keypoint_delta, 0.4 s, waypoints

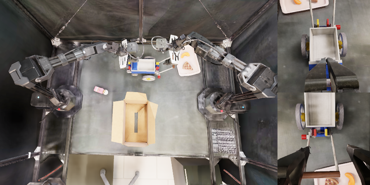R 140 800 372, -38 93 1, 1 0 100, 64. L -14 815 361, 70 71 -2, -3 -1 -100, 0. Camera 987, -1 98 21, 100 1 0

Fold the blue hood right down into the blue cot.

R494539490496496490498501499 L500500500500500500500500500
